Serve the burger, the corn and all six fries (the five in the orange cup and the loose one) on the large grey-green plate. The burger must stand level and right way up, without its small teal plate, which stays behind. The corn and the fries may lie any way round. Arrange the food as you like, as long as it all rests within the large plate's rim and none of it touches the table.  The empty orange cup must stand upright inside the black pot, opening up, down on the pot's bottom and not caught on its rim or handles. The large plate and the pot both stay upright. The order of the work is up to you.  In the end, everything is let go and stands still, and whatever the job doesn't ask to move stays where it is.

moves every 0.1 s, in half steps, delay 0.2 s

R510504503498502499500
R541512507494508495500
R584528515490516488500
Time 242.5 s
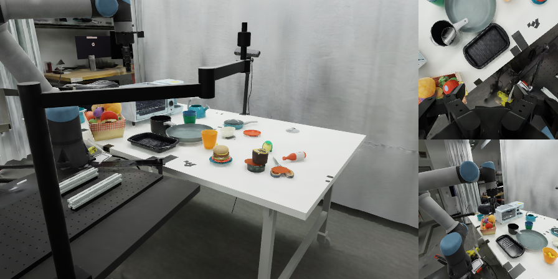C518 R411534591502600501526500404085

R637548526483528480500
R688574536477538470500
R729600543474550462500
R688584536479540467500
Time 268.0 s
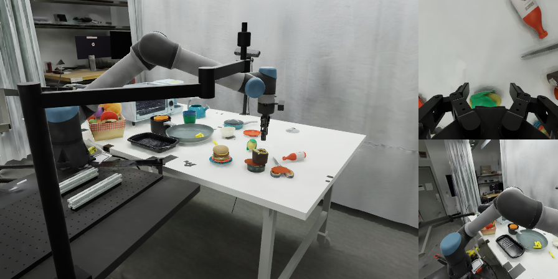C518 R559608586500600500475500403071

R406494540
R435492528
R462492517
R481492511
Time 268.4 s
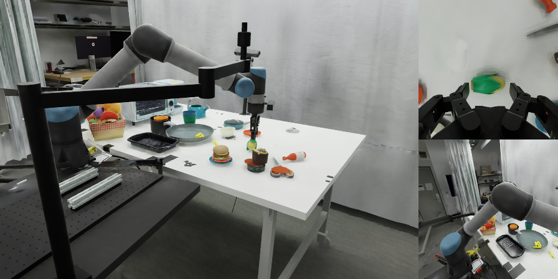C518 R547608591499600500475500403071

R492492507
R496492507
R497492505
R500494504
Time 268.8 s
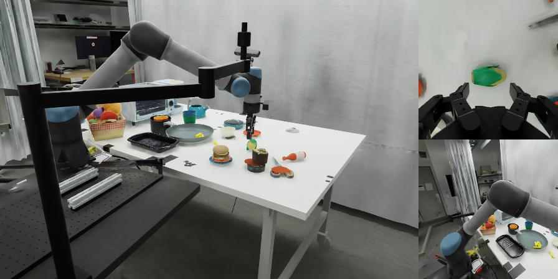C518 R545608592500600500475500403071

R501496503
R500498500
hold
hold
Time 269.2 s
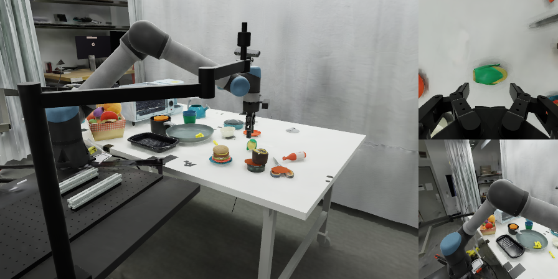C518 R545607592500600500475500403071

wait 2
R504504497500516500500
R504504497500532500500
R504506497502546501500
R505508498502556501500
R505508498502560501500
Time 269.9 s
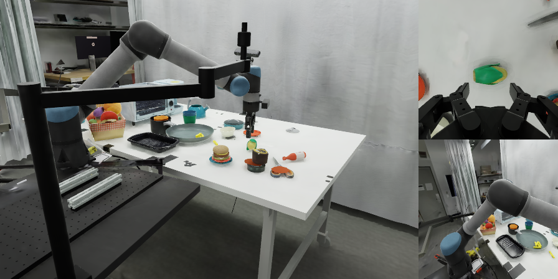C518 R545607592500600500468500405071

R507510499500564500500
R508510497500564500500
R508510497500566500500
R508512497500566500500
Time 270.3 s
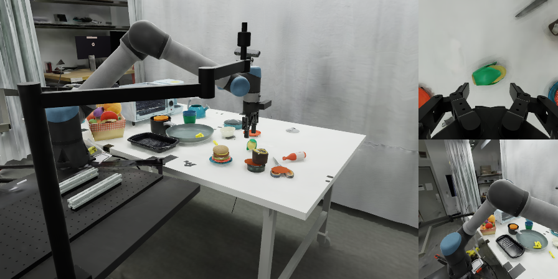C518 R545607592500600500445500416071

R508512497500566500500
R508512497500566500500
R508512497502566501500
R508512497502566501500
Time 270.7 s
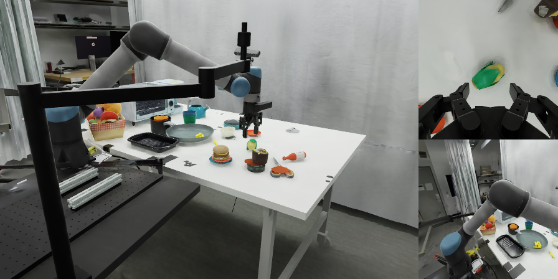C518 R546608592500600500425500434071

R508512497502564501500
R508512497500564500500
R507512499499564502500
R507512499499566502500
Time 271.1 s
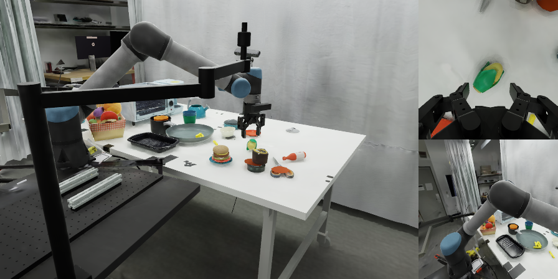C518 R546609592500600501408501460071

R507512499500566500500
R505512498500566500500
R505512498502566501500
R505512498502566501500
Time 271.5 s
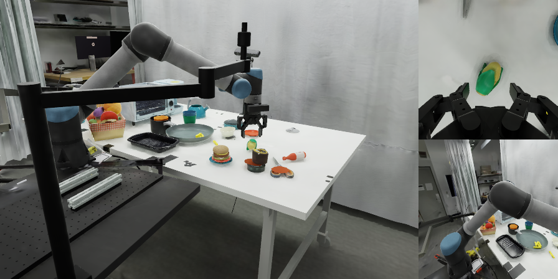C518 R547609592500600500402500483071

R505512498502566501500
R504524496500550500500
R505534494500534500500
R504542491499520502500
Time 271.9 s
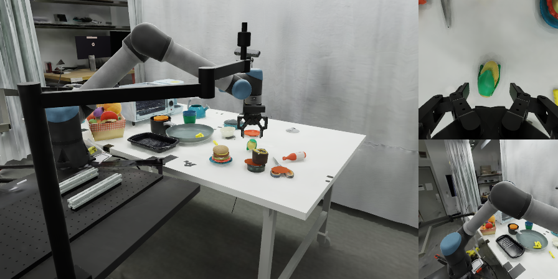C518 R547610592501600501401501512071

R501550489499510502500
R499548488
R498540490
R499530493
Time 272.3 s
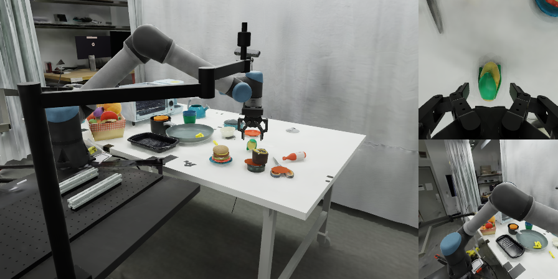C518 R547614592501600501402501517071

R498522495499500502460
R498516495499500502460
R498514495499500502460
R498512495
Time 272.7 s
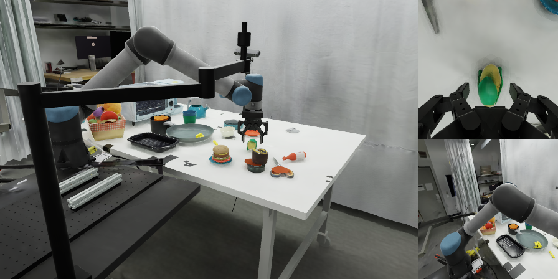C518 R547616591501600500402501518067

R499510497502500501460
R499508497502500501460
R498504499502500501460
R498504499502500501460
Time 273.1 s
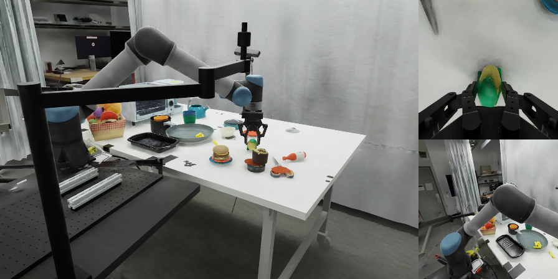C518 R548616591501600500402500518043

R496504498500500500460
R496504498
R496504498
R496504498
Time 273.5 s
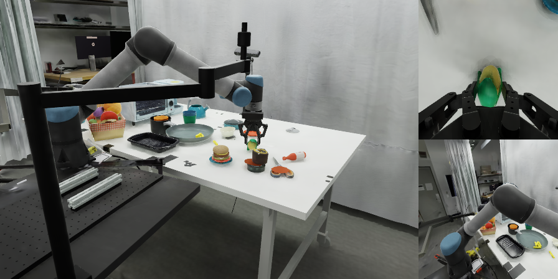C518 R548617591501600501402501517043

R496504498
R496482500
R496458500
R475430514
R454404529
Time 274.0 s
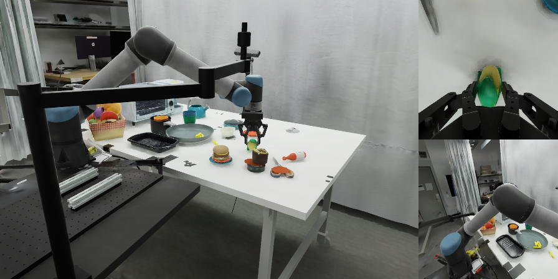C518 R547616591501600501402501517043

R433392545
R415390558
R418402557
R424416554
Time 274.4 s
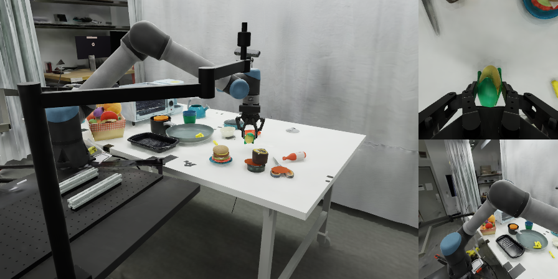C518 R542606594500600500402500518043

R445438539
R464458527
R479472516
R488480510
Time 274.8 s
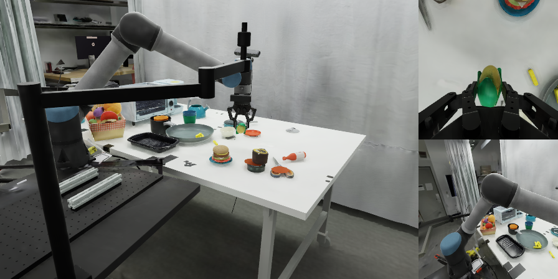C518 R533598599500600500402500518043

R494486508
R496488507
R497490505
R498492504
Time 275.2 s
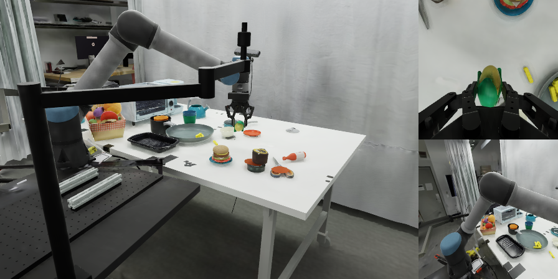C518 R533597600500600500402500518043

R499494502
hold
hold
hold
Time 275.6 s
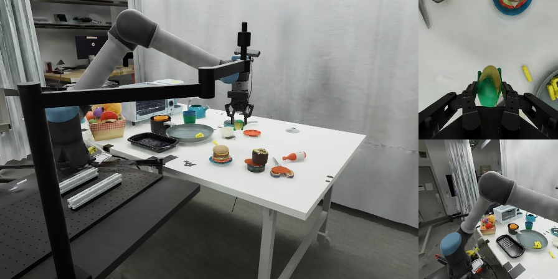C518 R532596601501600501402500517043

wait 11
R478508527
R411524594
R312542675
R322536664
R241548706
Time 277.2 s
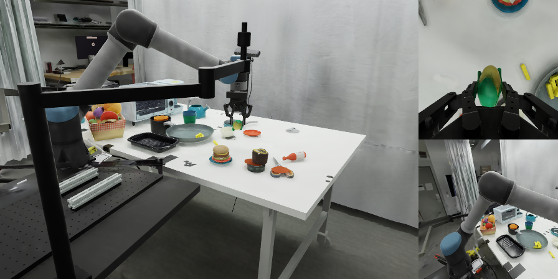C518 R527598607500600500402500518043

R293534654
R234542667
R293530620
R262532618
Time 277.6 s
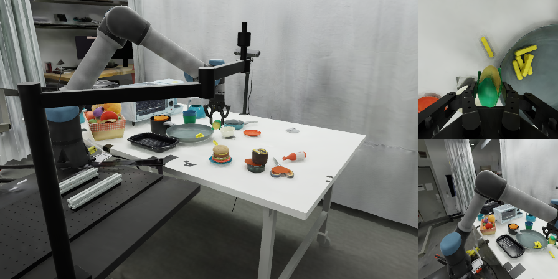C518 R500604629500600500402500518043

R291526592
R340518565
R392510542
R439502523
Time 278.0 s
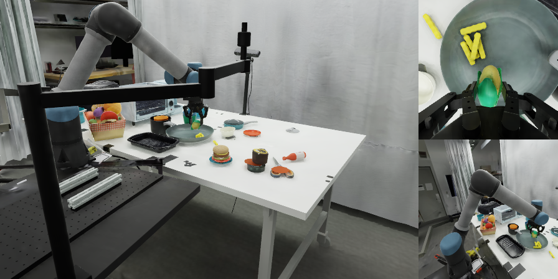C518 R474608642500600500402500518043

R470498512
R486496506
R492494503
R496494503
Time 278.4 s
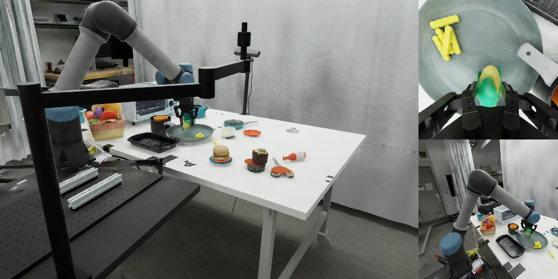C518 R467609644500600500402500518043

R497494501
hold
hold
hold
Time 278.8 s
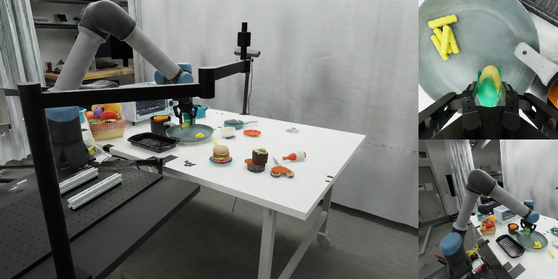C518 R466608645501600501402501517043

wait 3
R502514501499500502490
R503526504
R503538504498500504490
R504544506
R504536506
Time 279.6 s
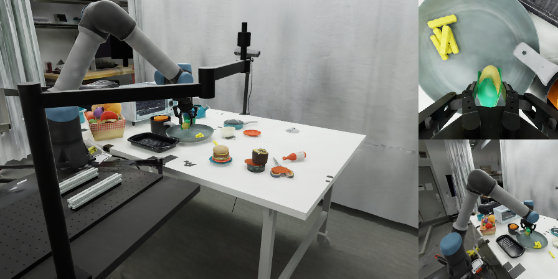C518 R466610645500600500402500517043

R504526506
R503516504499500502514
R503508504500500500514
R501504503500500500514
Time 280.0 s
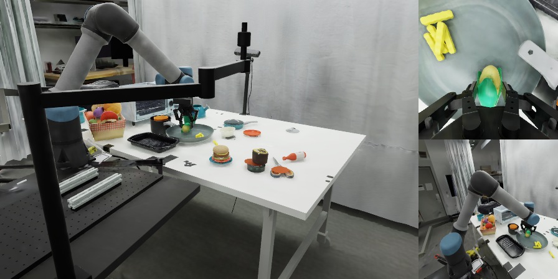C518 R466613645499600500402499517043

R501502503500500500514
R499502502500500500514
hold
hold
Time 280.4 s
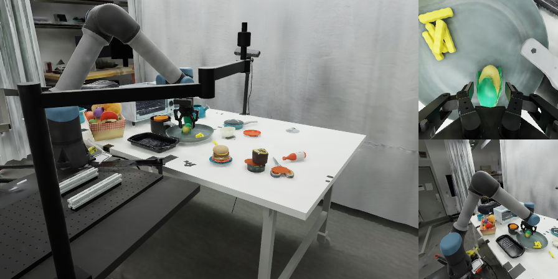C518 R467614645499600500402499517057

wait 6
R502468496
R503440495
R516410468500500500518
R530388439500500500518
R539394426500500500528
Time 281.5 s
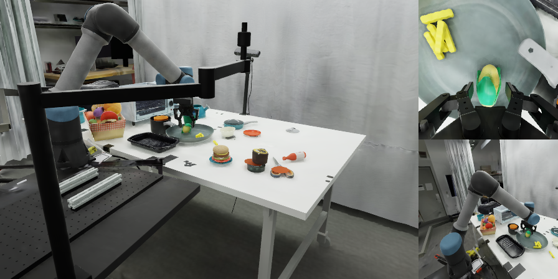C518 R466610645499600500402499517057

R543404419500500500528
R532434436500500500520
R521460454499502502510
R510478471
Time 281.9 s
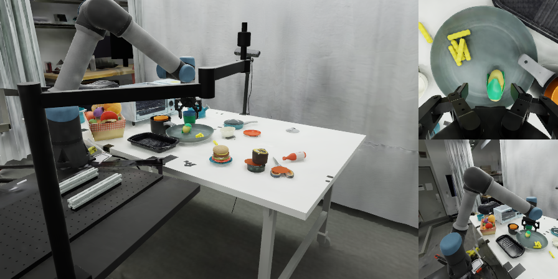C518 R471598637499600500402499517080

R504490484
R501496489
R501498494
R500500496
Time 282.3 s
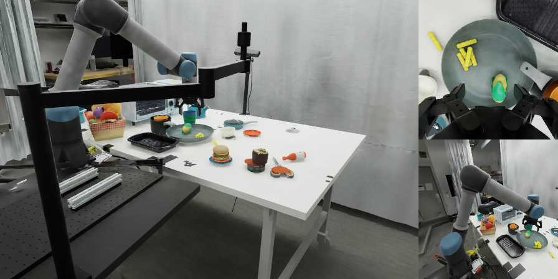C518 R472595634499600500402499518085

hold
hold
hold
hold
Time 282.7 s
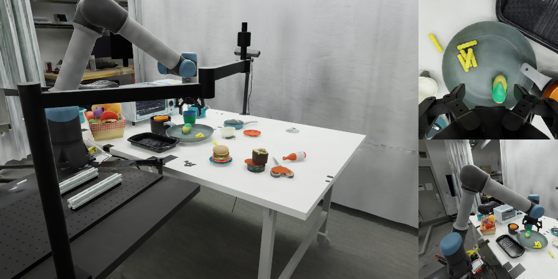C518 R473595633498600499402499518085

R515502483
R558506433
R614512360
R666518275501500498500
R643516299
R658520241
R613514301
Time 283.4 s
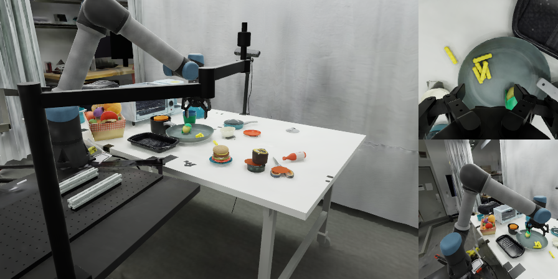C518 R488597613499600500402499518085

R617516252
R584512309
R585514272
R574514267
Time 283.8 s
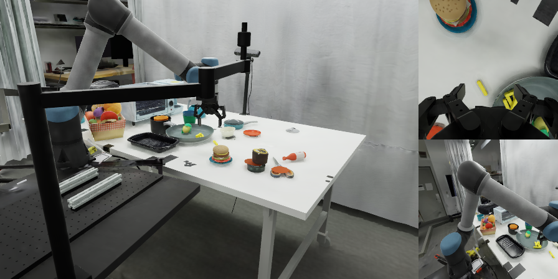C518 R501599589499600500402499518085

R560512291
R540508343
R525506401
R513502446
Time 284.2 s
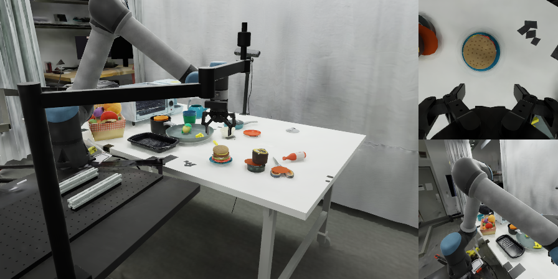C518 R509600564499600500402499518085

R506500474
R504500488
R503500495
hold
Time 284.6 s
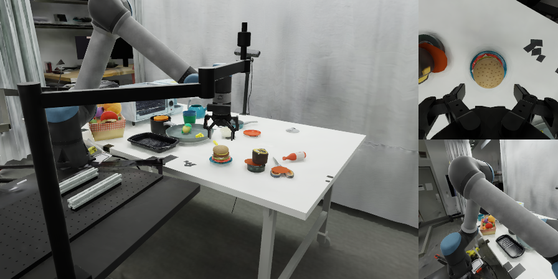C518 R511601557499600500402499518085

hold
hold
hold
hold
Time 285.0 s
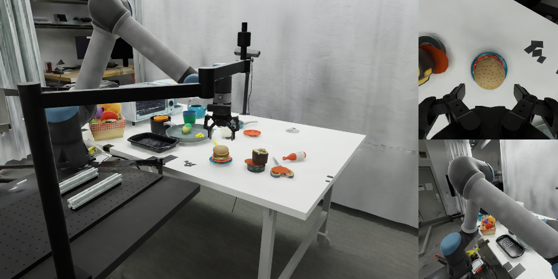C518 R511601557499600500402499518085

R498512499
R499524497501500498500
R498536495
R497544492
R497542492
R496544491
R496546491
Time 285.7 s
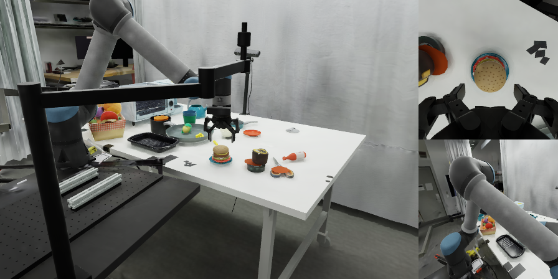C518 R511604556501600500402501518085

R496548491
R496552491
R495544493
R496534496
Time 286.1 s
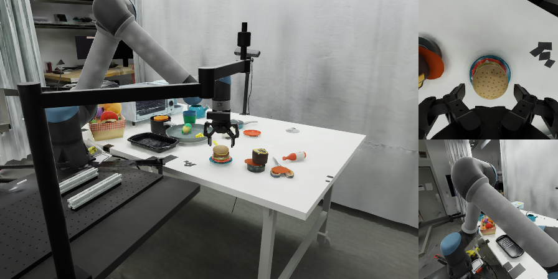C518 R511609555501600500402501518085

R497524496
R496516498502500501460
R498510499502500501460
R498508499502500501460
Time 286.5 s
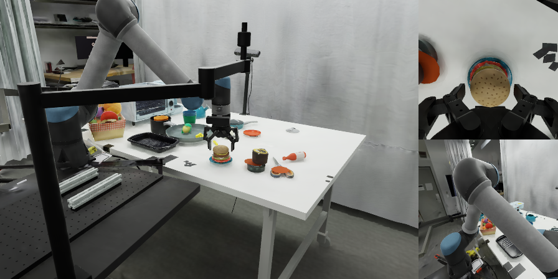C518 R511612554501600500402501518085

R498506499
R497506501500500500460
R497502501500500500460
R496502500500500500460
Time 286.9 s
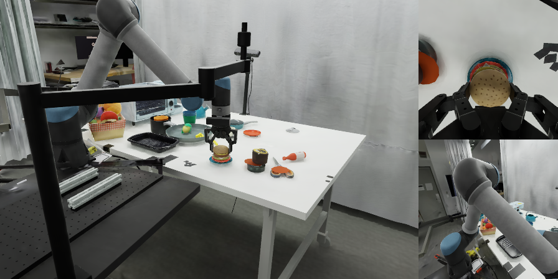C518 R511612554501600500402501518062

R496502500500500500460
R496502500499500502460
R496502500
R496502500
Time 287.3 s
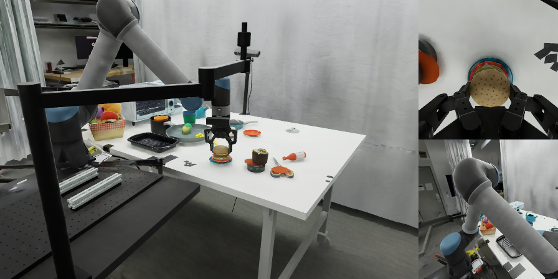C518 R511612554501600500402501518062

R496502500
R496502500
R495476502
R493450505
R478422531499490502490
R462398557500484500490
R446386585500474500490
R434380606501468498490
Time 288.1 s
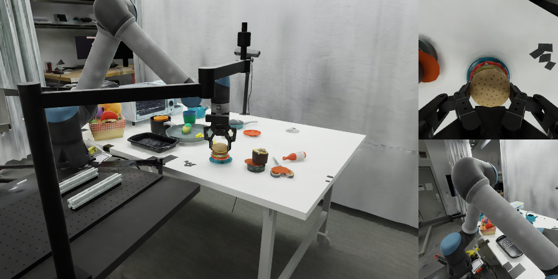C518 R509607556500600500401500517062

R425382615501466498490
R441410591501474498490
R438412592500474500490
R446424581500476500490
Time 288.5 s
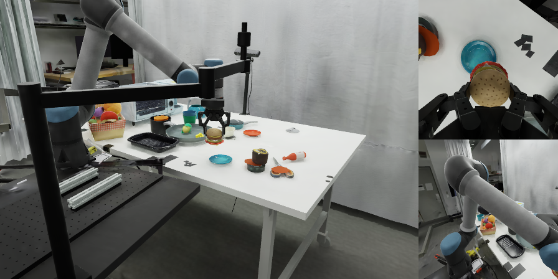C518 R501594568501600501400501504062

R449430575500478500490
R462444557500482500490
R476460539500488500490
R488474523501494498490
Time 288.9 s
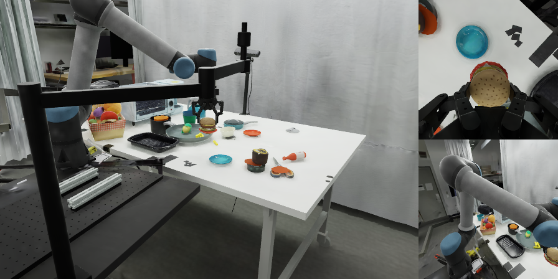C518 R494585577500600501400500494061

R496482513501496498460
R498486508501498498460
R499490506501498498460
R500492504
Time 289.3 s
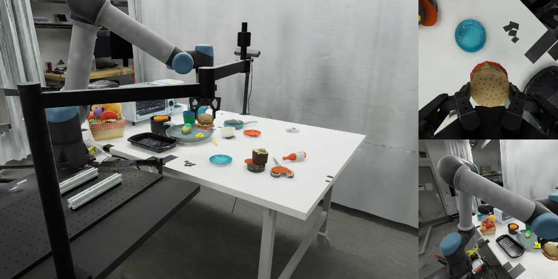C518 R493584579500600501400500492060

R501494503
R502496501
hold
hold
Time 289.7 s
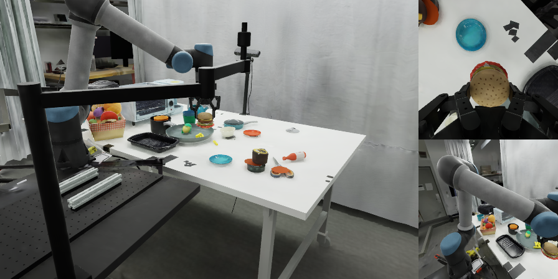C518 R493583580501600501400501492060

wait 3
R488516528
R458548598
R407592682499502502490
R411586670
R364614714
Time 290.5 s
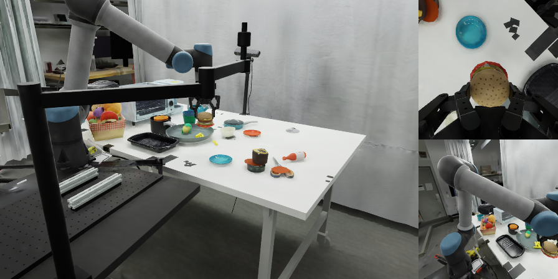C518 R490586590501600501400501492060

R388590661
R362600673
R370590648
R397570607
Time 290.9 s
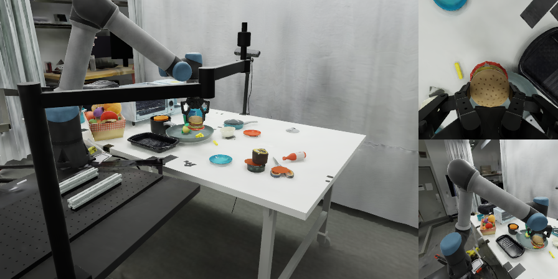C518 R476597612501600501400501492060

R428548569
R457530537
R477520515
R487514504
